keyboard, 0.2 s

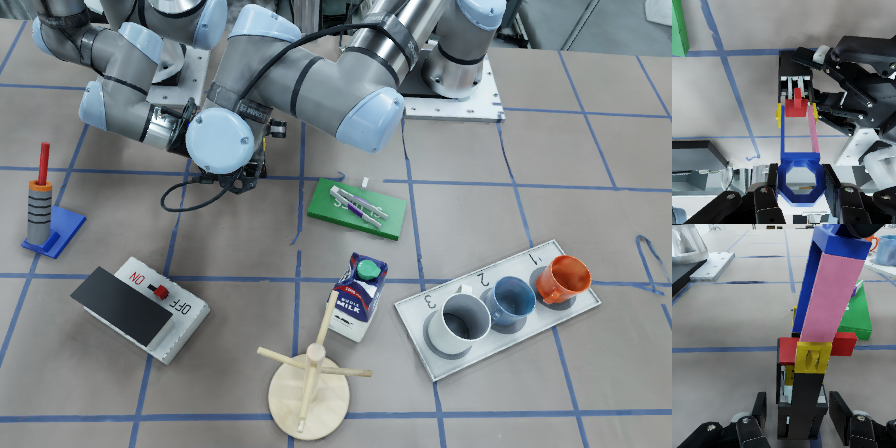R -116 744 579, 87 50 1, 1 0 -100, 56. L -107 607 565, -1 67 74, -100 -1 -1, 39. Camera 772, 7 86 51, 100 -8 0

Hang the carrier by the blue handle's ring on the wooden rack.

R> a7 r4 x1 L> x38
